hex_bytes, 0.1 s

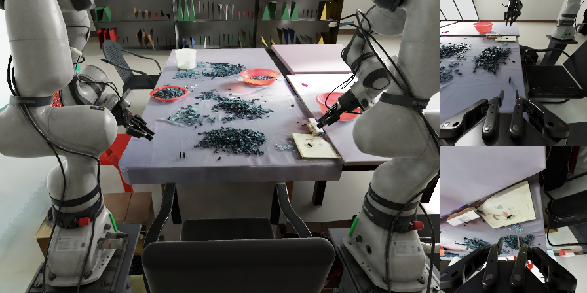R 407 547 1149, -60 76 25, -37 1 -93, 42. L -277 568 1087, 77 64 2, 3 0 -100, 33. Camera 680, 0 50 87, 100 0 0

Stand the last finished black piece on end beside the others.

8167E086C8E980490786F800800800800800800A31
